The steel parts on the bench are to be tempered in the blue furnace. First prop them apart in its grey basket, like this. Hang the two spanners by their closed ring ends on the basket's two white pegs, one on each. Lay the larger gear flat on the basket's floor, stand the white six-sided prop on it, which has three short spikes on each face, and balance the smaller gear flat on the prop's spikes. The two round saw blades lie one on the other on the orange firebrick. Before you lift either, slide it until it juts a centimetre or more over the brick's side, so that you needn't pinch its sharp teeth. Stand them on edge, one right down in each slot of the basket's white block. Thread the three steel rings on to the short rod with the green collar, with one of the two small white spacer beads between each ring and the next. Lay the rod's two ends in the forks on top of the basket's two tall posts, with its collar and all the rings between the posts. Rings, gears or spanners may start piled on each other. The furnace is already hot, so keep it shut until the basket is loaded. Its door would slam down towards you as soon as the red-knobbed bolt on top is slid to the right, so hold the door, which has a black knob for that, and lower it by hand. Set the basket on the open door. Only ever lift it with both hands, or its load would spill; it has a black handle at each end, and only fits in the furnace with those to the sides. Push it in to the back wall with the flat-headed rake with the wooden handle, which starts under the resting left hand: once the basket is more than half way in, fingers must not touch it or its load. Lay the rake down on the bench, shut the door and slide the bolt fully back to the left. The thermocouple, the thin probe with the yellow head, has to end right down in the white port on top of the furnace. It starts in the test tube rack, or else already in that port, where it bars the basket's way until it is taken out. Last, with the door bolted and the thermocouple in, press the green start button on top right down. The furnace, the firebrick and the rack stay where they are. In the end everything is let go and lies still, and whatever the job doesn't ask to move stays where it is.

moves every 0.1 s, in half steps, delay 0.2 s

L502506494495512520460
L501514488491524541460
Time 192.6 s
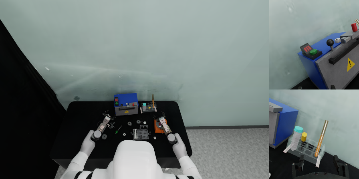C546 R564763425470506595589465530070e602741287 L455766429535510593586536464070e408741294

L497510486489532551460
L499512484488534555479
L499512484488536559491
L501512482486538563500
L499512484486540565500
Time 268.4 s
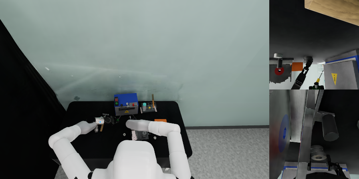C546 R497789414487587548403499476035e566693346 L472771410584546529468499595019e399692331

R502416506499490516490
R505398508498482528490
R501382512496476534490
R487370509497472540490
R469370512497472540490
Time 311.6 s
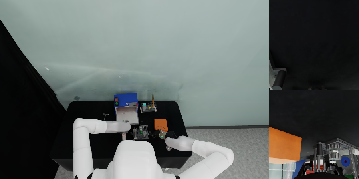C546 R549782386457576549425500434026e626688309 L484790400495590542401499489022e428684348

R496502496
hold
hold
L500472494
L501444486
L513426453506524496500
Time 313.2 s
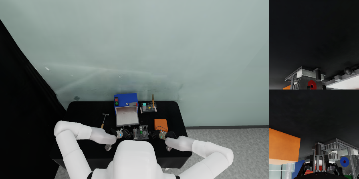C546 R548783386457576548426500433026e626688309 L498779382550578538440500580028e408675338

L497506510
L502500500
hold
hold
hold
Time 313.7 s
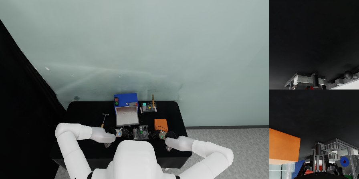C546 R548783386457576548426500433026e625689309 L498782384554577534447499585028e408680338

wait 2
R493514509 L511512507
R485528517 L519526513
R483534521 L523534515
R483534523 L523536515e519540511
R491520515 L513522509e506530504
R498506506 L502508502
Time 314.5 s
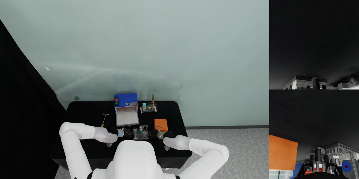C546 R545787388456576548426500433026e623691313 L502786386554577535447499585028e411683341

R502500504500500498475 L498502502498500498473
R502500504500500498475 L498500502500500498473
R500498502500500500485 L498500502500498500484
R500498502500500500485 L500500500500498500485
R500498502500500500485 L500500500500500500485
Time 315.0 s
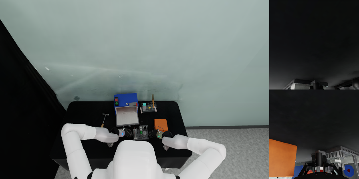C546 R544790390457577548426500433016e621692316 L503789387554577534447499585016e412687341

L498500502500500500485
L498500502
L500500500
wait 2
R498476504 L496478504
R495454508 L494454506
R491438519 L491438517
R489436523 L489436521
R473452544502498502490 L473452540502496500490
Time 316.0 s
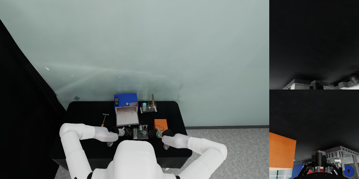C546 R543785390457578546426499433016e621690316 L502784387554577534447500585016e410684340

R454466565502496502490 L454468559
R441480582504496500490 L441484574502494500490
R437488584 L435492578502494500490
R436494586504496500490 L435496578502494500490e489508493
R435496584502494502490 L435496578502494500490e494510496
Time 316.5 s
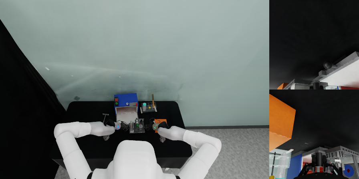C546 R534778402456577545428499431016e614689324 L493777399553577535445500584016e407679338

R435496584 L435496576502494500490
R435496584502496500490 L435496576502494500490
R447500572 L446500568502494500490
R458502561 L456502557
R474512538 L472510536
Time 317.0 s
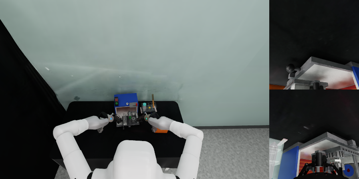C546 R517777422454577544431499428016e595692338 L477777417552577537442500581016e407681337

R487516521 L487516519
R498522506 L498522506
R502524504 L500522504
R502514502 L500514502
R500504502 L500504502
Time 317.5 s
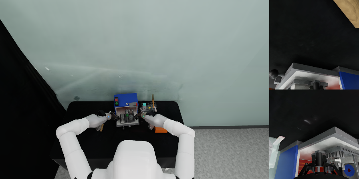C546 R513781429454577544431500428016e586695342 L472780423552577538441500581016e409684339

R500500502500498500514 L498500502500498500514
R500500502500498500509 L498500502500498500510
R500500502502500500507 L500500500500500500508
R500506498
R502506496
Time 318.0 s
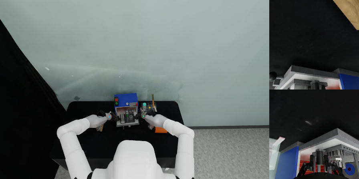C546 R513781429453577544431500427025e585695342 L472781423551577539441499580025e410685340

R504504498
R502504498
hold
hold
hold
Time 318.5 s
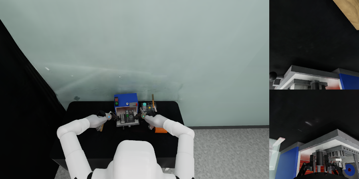C546 R513782429453577544431500428025e586695342 L472781423551577538441500580025e409684339

hold
R513480489 L487480491
R525460478 L475462482
R544448473512518507500 L446446477492482507500
R552450469523534515500 L430442473483466511500
R563462458528546522500 L422442471477452514505
R565468460534552526500 L412448472473444516505
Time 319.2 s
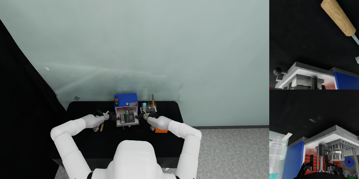C546 R520775426456572554425503434025e596693337 L464775419545580538434502575025e404680335

R570474491536556526500 L414490472471442516500
R568478524534556526500 L414530474471442518500
R563478550532550524500 L424562473473452516500
R556484556527544518500 L436568478477460514500
R541486549521532513500 L451558483483470511500e513532515
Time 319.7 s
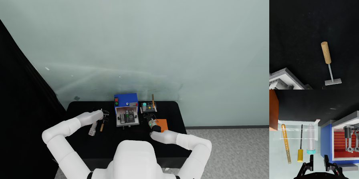C546 R538765426479540589402498478025e609702326 L442773411514594531405504532030e398675330

R528490536515522511500 L463544486487478509500e509528511
R517496519506512506500 L486522493494488502500
R504500506 L496506498
hold
hold
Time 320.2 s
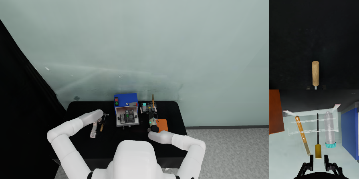C546 R546762435497526597400490499025e604709328 L433784408502598521401500511030e401681333

hold
R499504512 L500526504
R499506522 L501552508
R500508528 L500556502
R500508528 L498544500
R498508528 L498524500
R498508528 L500510500
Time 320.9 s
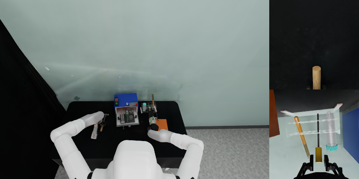C546 R546763440497526597400491499025e601709329 L433791409502598522401500511030e403684335

R499504516 L500502500500500500471
R500502504 L500502500500500500471
L500502500500500500482
L500502500498500500484
L500500498498500500484
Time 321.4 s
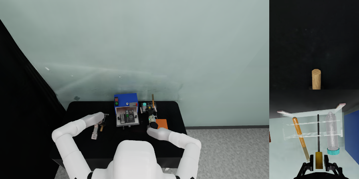C546 R546764444497526597400491499025e598710331 L433793409502598521401500511018e404685336

L500500498500500500484
R500500500500500500475 L502478496
R500500500500500500475 L504454494
R500500500500500500485 L524440472
R500500500500500500485 L545438449502496500490
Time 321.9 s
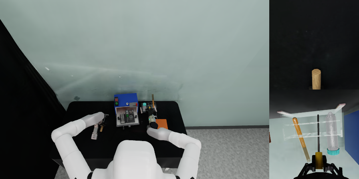C546 R546764444497526597400491499016e598710331 L433791408502598520401500511018e403684335

R500500500500500500485 L563438426500496498490
L569436419502496498490
R503474486 L571436415502496498490
R506450472 L572436413502496498490e476490474
R507424461 L573436415502496498490e485492481
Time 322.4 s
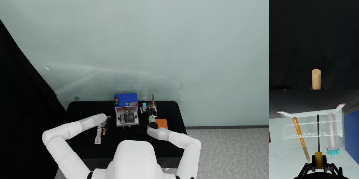C546 R546764443497526596400491499016e599710330 L445777391500598520400499506018e396677328

R505414456 L575438415502494498490
R503410456502498500490 L588458430502494500490
R503408454500496500490 L605478445502494498490
R481406449485472491490 L613516481500494498490
R458400447473450482490 L611546511500494500490e608506587
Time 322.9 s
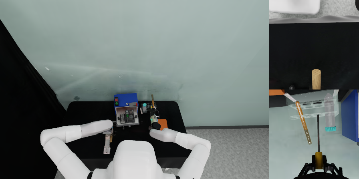C546 R547747433497527596400491499016e610700326 L464765371499598521400500498018e397674328

R436388470473446480490 L606562529500494502490e620514580
R415388492473444480490 L600564533500494502490
R399400517475448482490 L586558528498494500490
R398408537479456483490e423446573 L574550523500494500490
R393426549481462485490e397452583 L545540521e559514520
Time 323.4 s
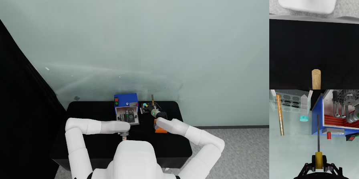C546 R531727423464556575410500456016e615683323 L490777375498598521400500491018e420678345

R392436559483468487490 L523534515e539504511
R397456573487478489490 L503518512
R401468583493484492490 L500504506
R419486576496490494490
R436494566498496494490
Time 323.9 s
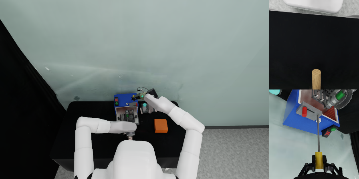C546 R503713435451571550428499430016e587671341 L498785378497598521401499489018e432682349

R467512542 Le508486501
R487524521 Le510484501
R505522508 L500496506
R502510504
hold
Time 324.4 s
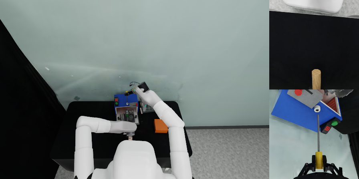C546 R491715446451573546431500428016e562669346 L498785378497598521401499489018e433680349

hold
hold
hold
hold
hold
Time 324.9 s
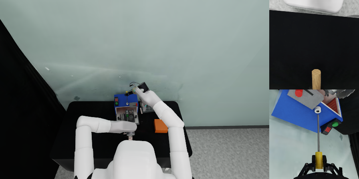C546 R491716446451574547431500428016e562670346 L498785379497598521401500489018e433680349

L499504508
L497506518
L494504536
L493504549
L492500563
L490498565
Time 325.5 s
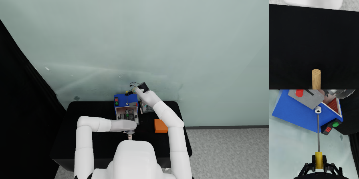C546 R491716446451574547431500428016e562670346 L497786383497598520401500490018e434680350

L490498565
L492498565
L492498565
L492498565
L492500565
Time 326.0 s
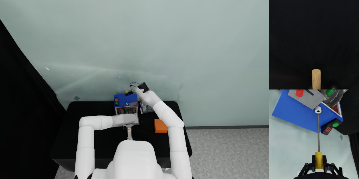C546 R491716446451574547431500428016e562670346 L495786398497598520401499490018e438682350

L492500565
L492498565
L490498563
L491498547
L492500533
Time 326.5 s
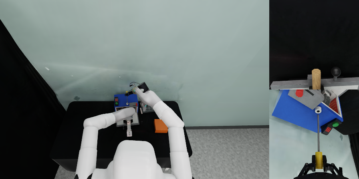C546 R491716446451574547431500428016e562670346 L494786412498598520401500490018e444685351

L495500516
L497500508
L496500504
L496500504
L496500504
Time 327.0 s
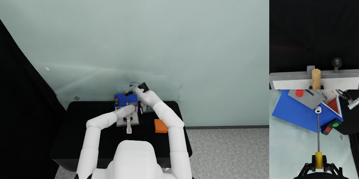C546 R491716446451574547431500428016e562670346 L494786417498598521401500489018e446687351

L496500504
L496500504
L496500504
L496500504
L496500504
L496500504
L496500504
L496500504
L499496478
L503492452
L495484428
L485476421
L440462448498498498490
L404452474
L377462486500492500490
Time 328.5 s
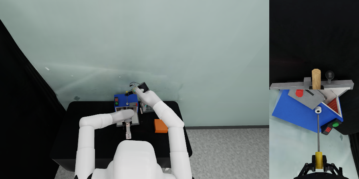C546 R491716446451574547431500428016e562670346 L491782404497598521401500489018e435681349

L376478476500492500490e393484455
L385508461498490500490e405504454
L399530455498486500490
L441550456498488500490
L474560464498492500490
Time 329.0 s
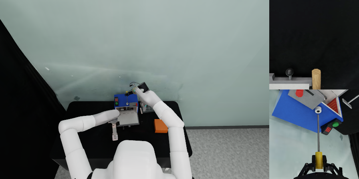C546 R491716446451574547431500428016e562670346 L463777398496598521402500482018e413676341

L496554474
L497548482498498500490
L499540492
L500538496
L500524496
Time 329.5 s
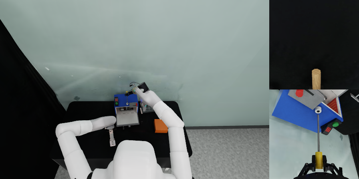C546 R491716446451574547431500428016e562670346 L457789393495598521403500476018e408680339

L500510496
L500502498500500500514
L500500498500500500511
L500500498500500500510
hold
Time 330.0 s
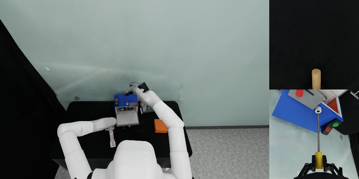C546 R491716446451574547431500428016e562670346 L457793392495598520403500476023e409682340

hold
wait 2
L500474498
L500446496
L505412514514508501500
L508394530526514504500
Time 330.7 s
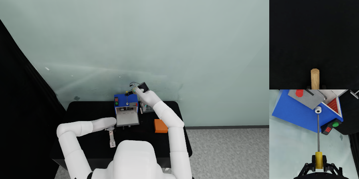C546 R491716446451574547431500428016e562670346 L457790391494598520403499476028e409681339

L558430532528516504505e506488504
L606474529526514502505e548514535
L623520508514512501500
L610538499506508502500
L578536499
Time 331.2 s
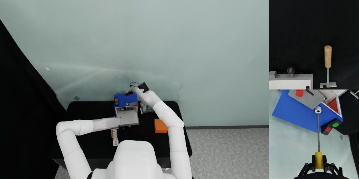C546 R491716446451574547431500428016e562670346 L469776398494591540401500486033e410677340

L556528498
L526514500
L512504499
hold
hold
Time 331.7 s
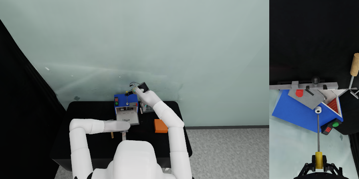C546 R491716446451574547431500428016e562670346 L484782398495591542401499489033e423682346

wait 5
R500506500 L500518504
R500512500 L499534508
R500516500 L497544508
R502514500 L497546508
R502514500 L498528504
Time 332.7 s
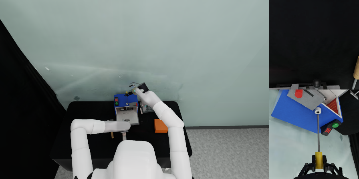C546 R491717446451574547431500428016e562670346 L484786399495591542401500488033e425684347

R502514502 L498510502
R500518500 L498500502502500500468
R500520500 L500500502502502500468
R500514500 L500500500500502500479
R502504500 L500500500500502500480
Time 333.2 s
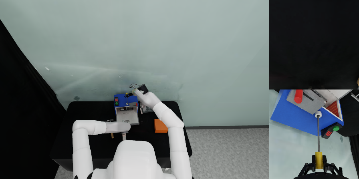C546 R491721446451574547431500428016e563672346 L484790400494591542401499488022e426687347

L500500500500500500479
hold
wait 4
R500514502
R500530502
R502552500
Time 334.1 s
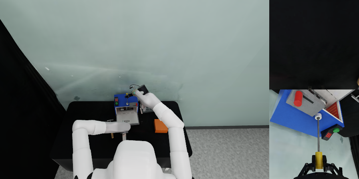C546 R491722446451574547431500428016e563673346 L484790400494591542401499488022e426687347

R502564498
R502572498 L500480500
R502574498 L500458500
R502572498 L500444502
R500568500 L500442506
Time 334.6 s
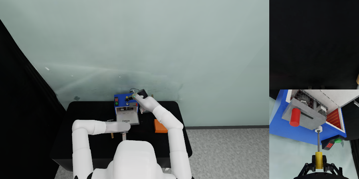C546 R491735446451573547431500428016e564679347 L484788400494591542401499488022e426686347

R500550500 L501442510
R502532498 L499444514
R502514500 L499446518
R502508500 L499446522
R502504500500498500514 L498446526
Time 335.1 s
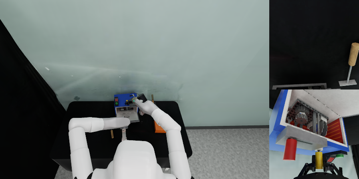C546 R491747446451573547431500428016e562685347 L484775403494591542401499488022e423679346

R502504500500498500510 L498446530
R502502500500500500508 L496450534
L496452536
R511484487 L497454542e512470499
R523464476 L495454546e514470501
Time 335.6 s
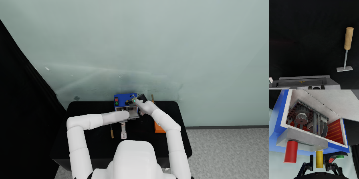C546 R491747446451573547431500427025e564685347 L483764409495591541401499489022e423674346

R529434458502502500500 L495456550
R528422438502504502500 L495462550
R547442425502508504500 L495468550
R573472423504514504500 L495472552
R588504466502518504500e594530462 L494476555
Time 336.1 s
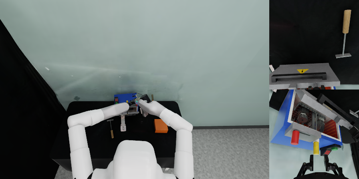C546 R499737436453573549428500430025e580681344 L482754420494591541401499489022e426669346

R585520510502518506500e554532472 L494480555
R552536533500512504500 L495486552
R518546533 L495490550
R494544526 L497494542
R491538521 L498496532
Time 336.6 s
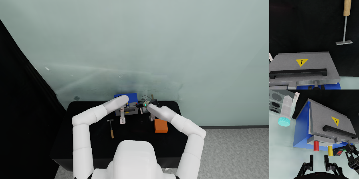C546 R516739435457571556420500440025e597685338 L480750433494591542401499489022e433670348

R487528519 L499498516
R485526519 L500500506
R475514510
R464506498
R458500495
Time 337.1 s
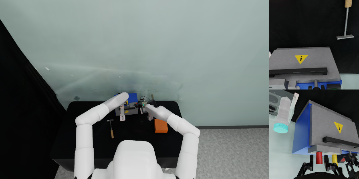C546 R513747440457571556420499440025e590688341 L479749438494591542401499488022e437671349

R457500493
R466500494
R474500494
R486500495
R492500497
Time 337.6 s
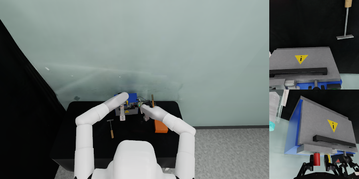C546 R505747439458571557420500440025e585689343 L479749438494591542401499488022e437671349

R496500498
R496500498
R496500496
R496500496
R496500498
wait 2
R509476491 L500500502502500500514
R519454485 L500500502502500500510
R532432472 L500500502500500498507
R544424461
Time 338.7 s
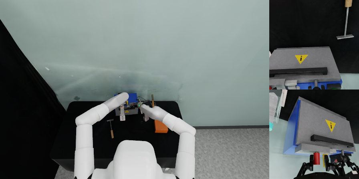C546 R505746437458572555420499440026e587688342 L480749438494590542401499489026e436671349

R561450446 L498474496
R568480433 L497448490502500500500
R558510444 L475452512510500501500
R540520463 L454472531514500501500
R519516483 L440492538514498501470
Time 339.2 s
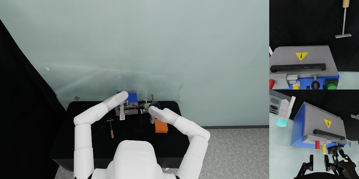C546 R517735424457571556420499440026e603684334 L479744438495590543401500489031e434669348

R512508497 L440498538514498501470
R504500504 L459514523508500501482
R506500506 L479528509
R506500504 L494534502
R506500504 L496534500
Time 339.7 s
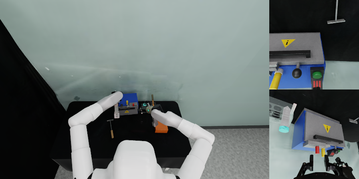C546 R520737420457571555420499440026e608685331 L468743445494585553401500488000e429669347

R504500504 L500528498
L500522498
L500518500
L500520500
L500514500
